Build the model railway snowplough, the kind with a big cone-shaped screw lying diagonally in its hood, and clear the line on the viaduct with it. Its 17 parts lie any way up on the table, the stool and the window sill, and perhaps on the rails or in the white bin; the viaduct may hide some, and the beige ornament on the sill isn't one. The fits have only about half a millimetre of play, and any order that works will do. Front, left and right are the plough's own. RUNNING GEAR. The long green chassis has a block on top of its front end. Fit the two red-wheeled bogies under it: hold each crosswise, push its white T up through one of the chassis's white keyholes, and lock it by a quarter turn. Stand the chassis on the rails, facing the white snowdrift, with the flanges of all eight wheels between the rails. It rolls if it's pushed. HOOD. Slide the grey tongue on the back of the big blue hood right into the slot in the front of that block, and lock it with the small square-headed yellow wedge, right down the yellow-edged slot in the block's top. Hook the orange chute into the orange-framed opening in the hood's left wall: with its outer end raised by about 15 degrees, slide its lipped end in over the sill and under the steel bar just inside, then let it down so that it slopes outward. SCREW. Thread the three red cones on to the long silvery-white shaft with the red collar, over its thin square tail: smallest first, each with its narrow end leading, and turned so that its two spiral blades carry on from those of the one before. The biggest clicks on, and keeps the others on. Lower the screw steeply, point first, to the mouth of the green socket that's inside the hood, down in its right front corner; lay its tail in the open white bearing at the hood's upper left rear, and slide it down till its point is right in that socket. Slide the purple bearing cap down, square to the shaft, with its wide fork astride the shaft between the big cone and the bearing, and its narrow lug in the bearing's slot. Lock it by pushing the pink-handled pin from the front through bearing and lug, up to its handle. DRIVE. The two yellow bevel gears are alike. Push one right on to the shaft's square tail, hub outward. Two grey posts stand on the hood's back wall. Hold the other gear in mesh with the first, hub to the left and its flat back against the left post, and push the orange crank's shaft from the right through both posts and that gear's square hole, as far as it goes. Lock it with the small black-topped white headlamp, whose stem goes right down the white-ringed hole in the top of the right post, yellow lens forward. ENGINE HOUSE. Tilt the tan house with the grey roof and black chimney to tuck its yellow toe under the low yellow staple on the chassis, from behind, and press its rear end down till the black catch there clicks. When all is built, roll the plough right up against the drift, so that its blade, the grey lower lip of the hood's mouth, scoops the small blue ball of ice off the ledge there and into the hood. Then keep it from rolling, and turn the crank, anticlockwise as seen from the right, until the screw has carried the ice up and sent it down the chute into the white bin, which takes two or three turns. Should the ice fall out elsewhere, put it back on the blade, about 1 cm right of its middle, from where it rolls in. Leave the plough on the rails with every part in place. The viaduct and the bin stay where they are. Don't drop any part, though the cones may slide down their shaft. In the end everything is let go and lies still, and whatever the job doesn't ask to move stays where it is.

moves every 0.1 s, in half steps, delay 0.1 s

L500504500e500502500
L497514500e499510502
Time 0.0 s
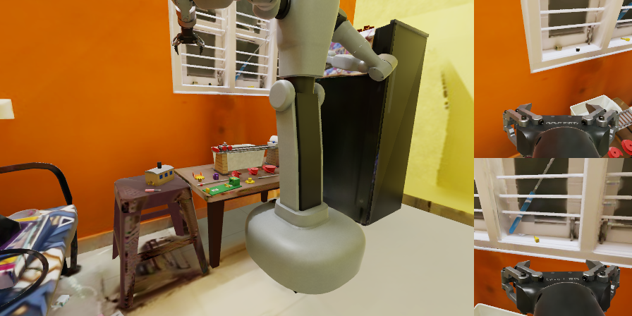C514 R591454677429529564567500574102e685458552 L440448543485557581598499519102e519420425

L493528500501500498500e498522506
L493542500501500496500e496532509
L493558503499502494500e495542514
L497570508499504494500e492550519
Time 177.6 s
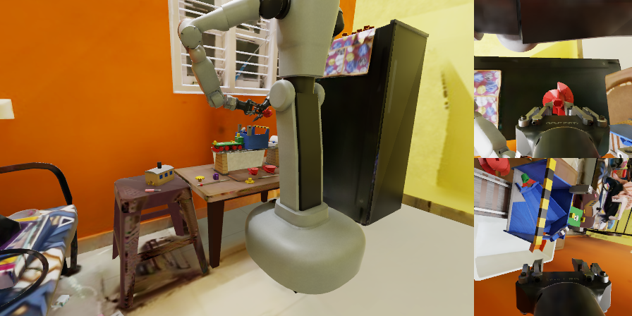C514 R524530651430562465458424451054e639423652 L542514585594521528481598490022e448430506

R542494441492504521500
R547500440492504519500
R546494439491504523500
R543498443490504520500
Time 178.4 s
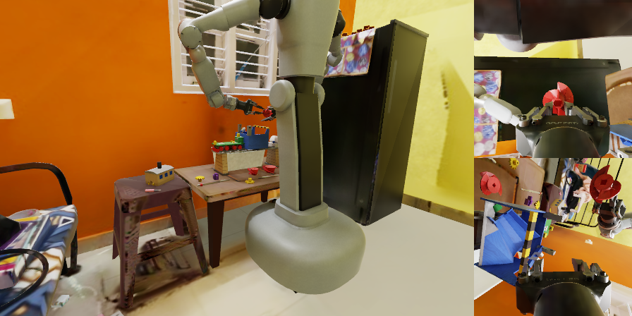C514 R540525629412531464484409461053e658429643 L542514585594521528481598490022e448430506

R545494441492506521500
R543498443493504520500
R542500444493504520500
R545498444492504521500
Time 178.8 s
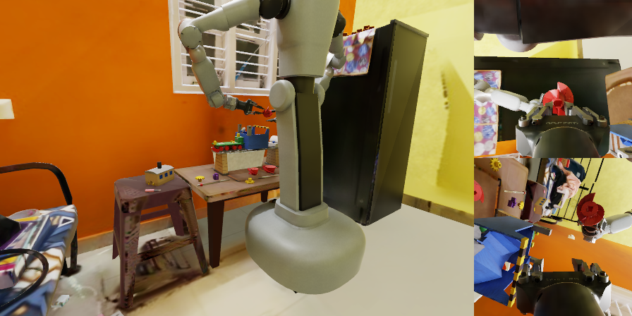C514 R548523617407514466498406466053e662434639 L542514585594521528481598490022e448430506

R543500447492504519500
R539498449492504521500e514542466
R541494446491506523500e513548460
R540500447492506519500
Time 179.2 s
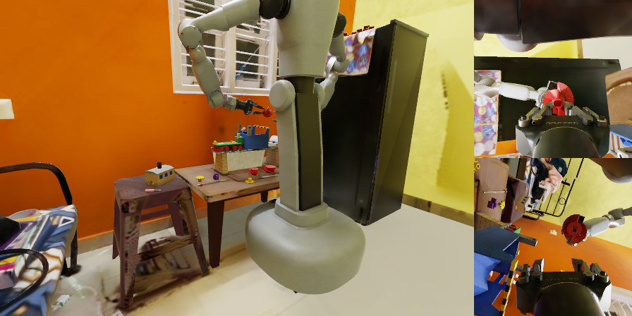C514 R557521607405496469513405471053e665441633 L542514585594521528481598490022e448430506

R534498446493504520500
R527494448494504523500
R524498453493504517500
R499498470495502507500e507524473
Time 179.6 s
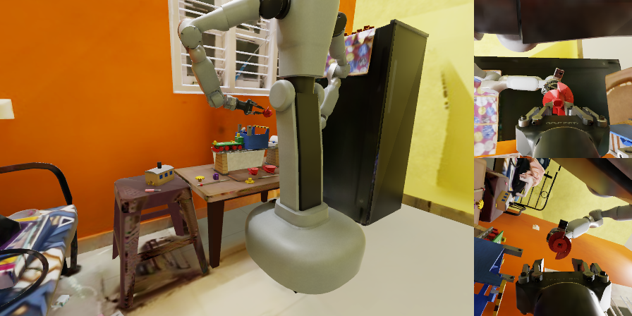C514 R563519596406480472527407475053e665449627 L542514585594521528481598490022e448430506

R479496485e508512481
R473488496
R480492493500502503500
R484494491
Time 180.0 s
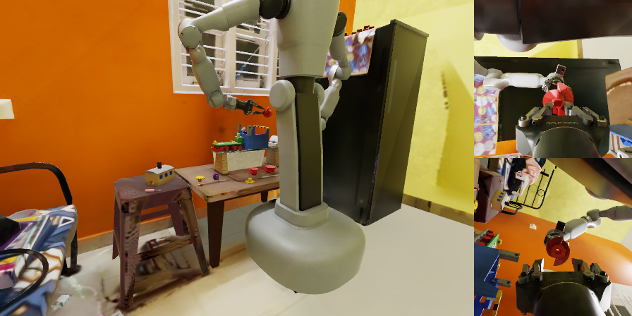C514 R561519593406478473529407476053e666452624 L542514585594521528481598490022e448430506

R484494491
R486494492
R486494492
R485494494e504508488
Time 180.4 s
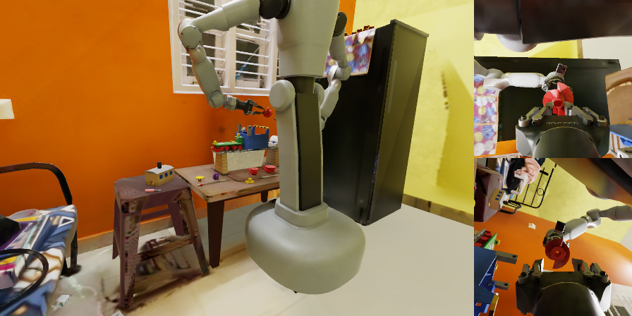C514 R558518591406477474529407476053e665453623 L542514585594521528481598490022e448430506

R490496497e508508486
R496496502
hold
hold
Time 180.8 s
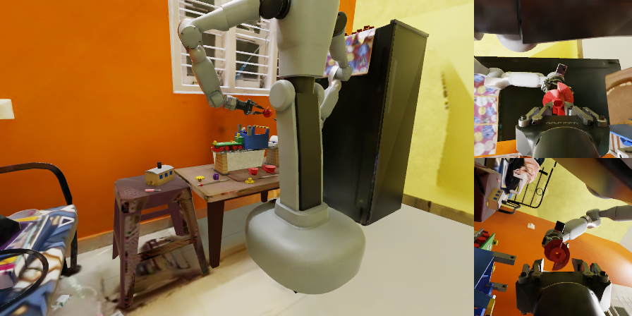C514 R556517590406477473530408476053e666454622 L542514585594521528481598490022e448430506

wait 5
R486496495499502502500
R474494491
R475492490
R479492492
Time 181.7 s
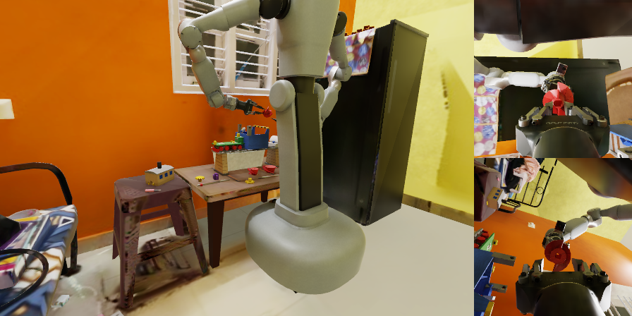C514 R553517589406477474529407476053e665455622 L542514585594521528481598490022e448430506

R479492495
R478490497
R481492496500502500500e503506492
R487494498e504506491
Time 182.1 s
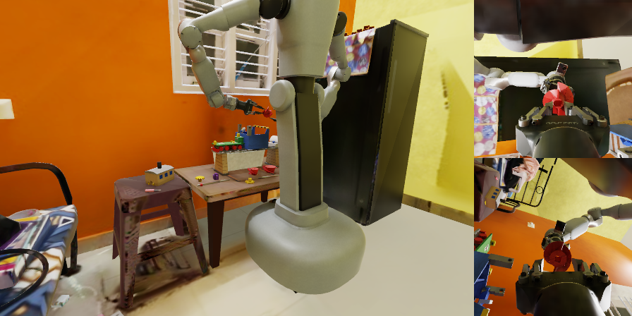C514 R550516588406477475529407476053e664455622 L542514585594521528481598490022e448430506

R490494497
R488498499
R488496496
R490494497
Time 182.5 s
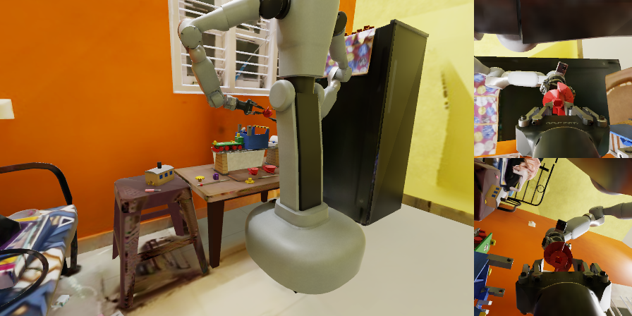C514 R548515588406478476528407476053e665456621 L542514585594521528481598490022e448430506

R493496500
R494498501
R497498500
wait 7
R498500499500500500460
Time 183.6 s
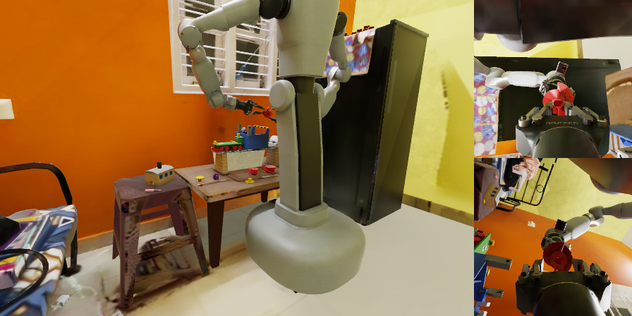C514 R547515588406477475529407476053e664456621 L542514585594521528481598490022e448430506

R500500500500500500460
R500500500500500500460
R500500500500500500464
R500500500500500500464
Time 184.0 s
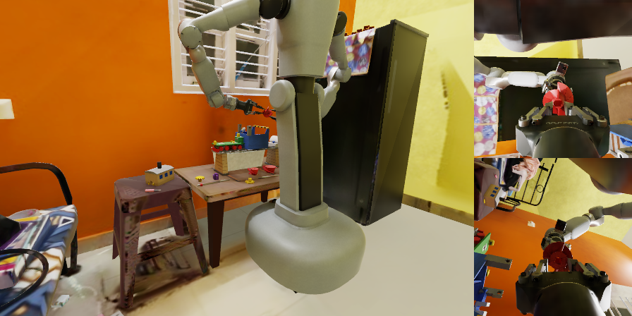C514 R547515588406477475529407476036e664456621 L542514585594521528481598490022e448430506

R500500500500500500464
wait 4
L500500500500500500514
L500500500500500500514
L500500500500500500512
hold
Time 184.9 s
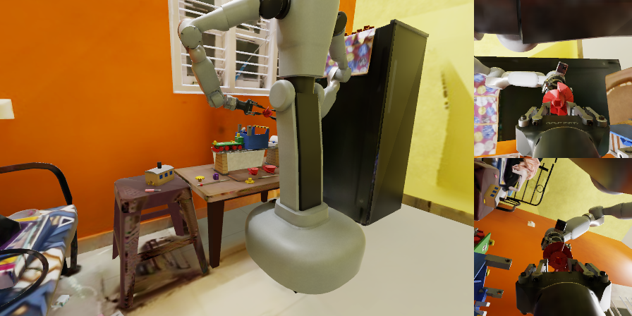C514 R547515588406477475529407476036e664456621 L542514585594521528481598490032e448430506

hold
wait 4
L490496497
L482494494
L476496495
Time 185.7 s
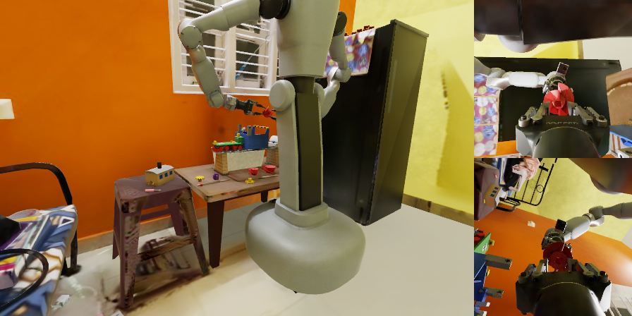C514 R547515588406477475529407476036e664456621 L541514585594521528482598490034e448430506

L479498495
L483498496e493480510
L485498497e492478511
L485498497
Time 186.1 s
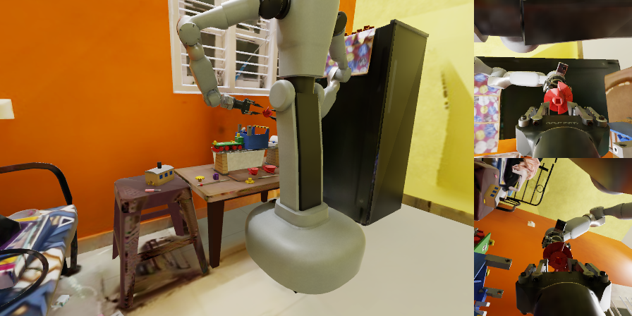C514 R547515588406477475529407476036e664456621 L538513584594521528481598490034e447427505

L487498498
L485498497
L486498495e495482507
L488498496e493480510
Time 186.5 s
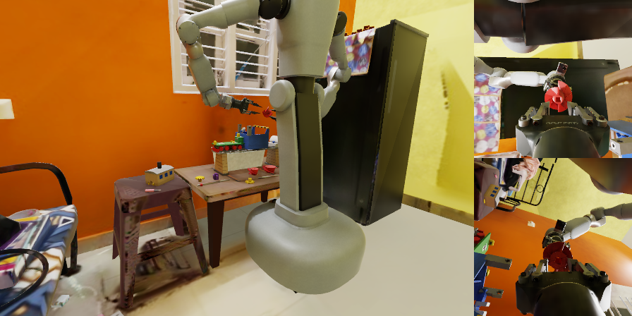C514 R547515588406477475529407476036e664456621 L535512584594521528481598490034e447426506

L490500497
L491498499
L488498499
L487498498
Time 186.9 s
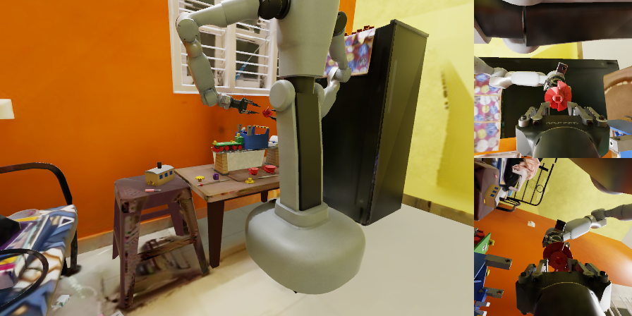C514 R547515588406477475529407476036e664456621 L534512583594521528481598490034e446423507

L488498496e494482508
L488498496e495480511
L490498497
L490498497
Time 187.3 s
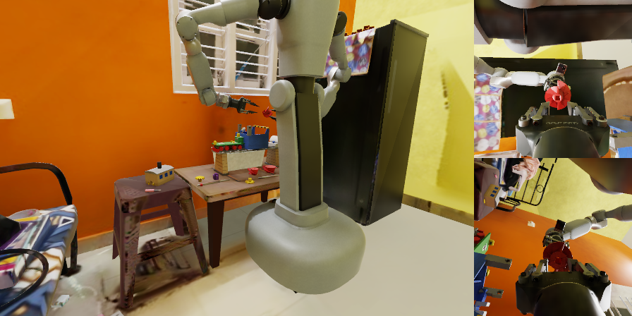C514 R547515588406477475529407476036e664456621 L532511582594521528481598490034e446421508

L491500499
L491500499
L496500499e498490506
Le498490506
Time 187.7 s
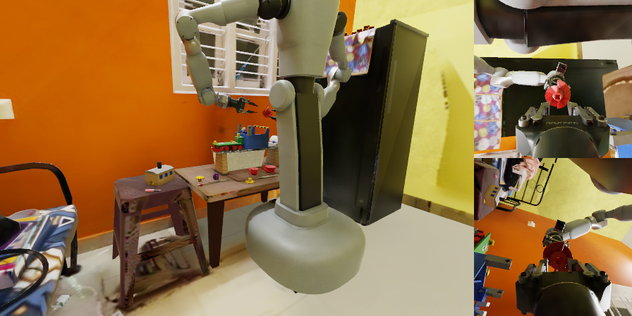C514 R547515588406477475529407476036e664456621 L530511582594521528481598490034e445421508

hold
hold
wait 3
L487512498493492503500e499496487
L454546485478476507500e500492463
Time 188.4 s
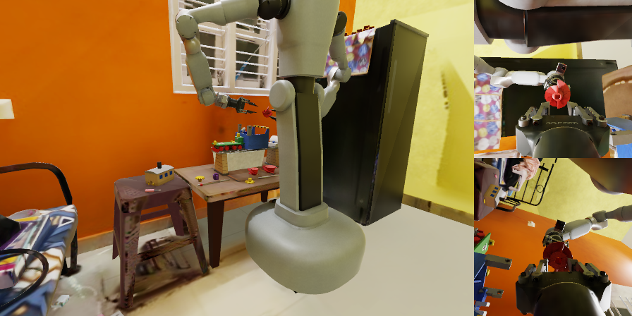C514 R547515588406477475529407476036e664456621 L530511582593521529481598489034e445420508

L419582455460460508500e500486434
L403602423447452509500e504482422
L411592412450458508500e505480427
L446558432468474504500e505486452
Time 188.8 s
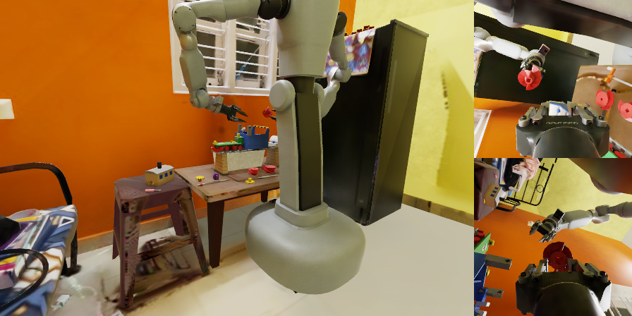C514 R547515588406477475529407476036e664456621 L513527573580538546484589456034e445417497

L480522469487490501500e501494481
L497504493
hold
hold
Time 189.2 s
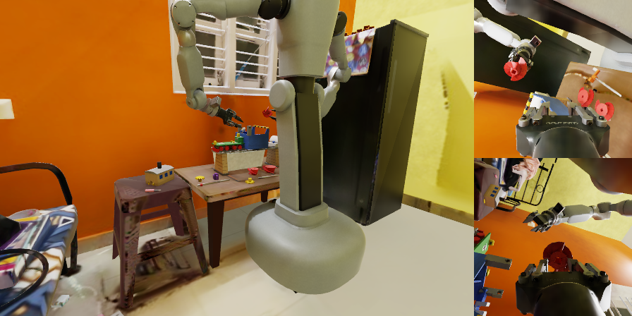C514 R547515588406477475529407476036e664456621 L508532567576543549487584447034e446416492

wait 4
L496504499499498502500e501500498
L482518504497494505500e500502500
L463540510491488509500e500508503
L445560512486480512500e503514507
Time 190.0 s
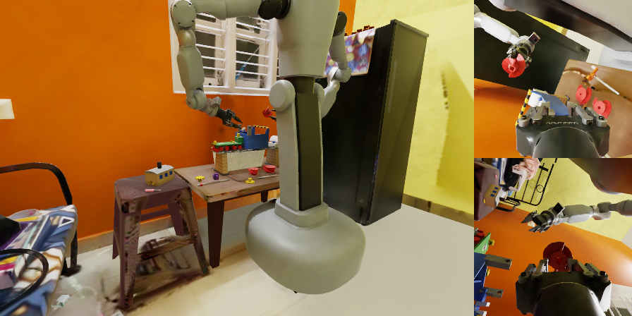C514 R547515588406477475529407476036e664456621 L506535568574546550487582444034e446416492

L426576511482476514500e501518508
L413590502477472515500e503522510
L397600496473466517500e505524511
L391606481470464518500e505526511
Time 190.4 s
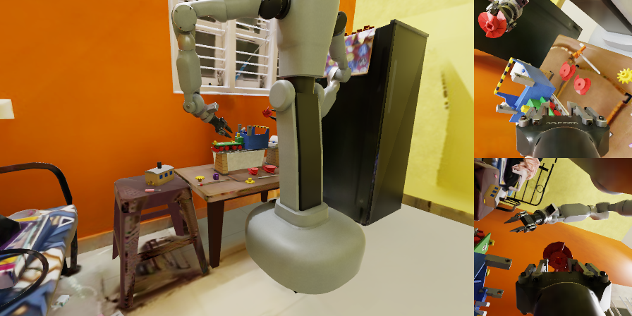C514 R547515588406477475529407476036e664456621 L490551570558560555492571431034e447420494

L386608468466462517500e507530510
L387608451462460515500e507532510
L392602438462458512500e509532509
L401596422460458511500e510532507
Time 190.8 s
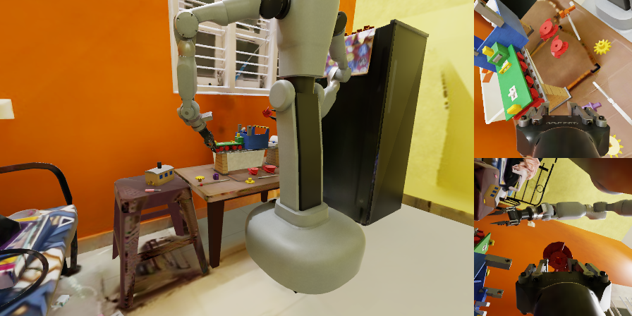C514 R547515588406477475529407476036e664456621 L468572562535579550508551414034e448426496

L412588410460458508500e511532505
L429578407460458504500e511532505
L445566404463460500500e512532504
L461554411467464498500e512528504
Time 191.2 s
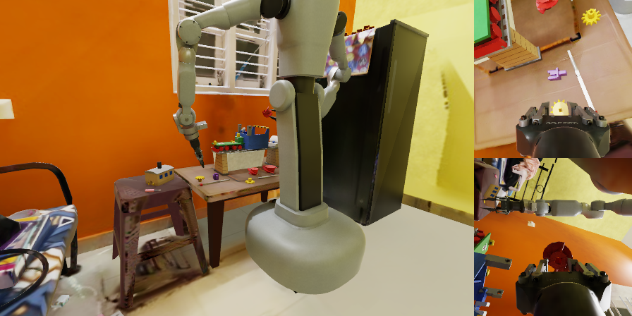C514 R547515588406477475529407476036e664456621 L452590544519593533536525410034e450432497

L473544417471466496500e510526503
L484534430473470496500e510522500
L490524441481476496500e508518499
L496516460488482496500e507512500
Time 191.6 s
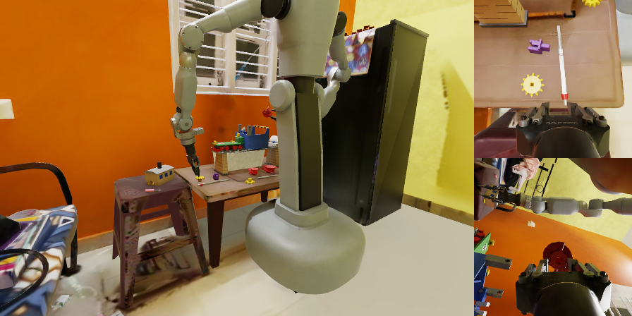C514 R547515588406477475529407476036e664456621 L448598528516597517557505418034e452437497

L498510472491490499500e504508501
L498506489e502504501
hold
hold
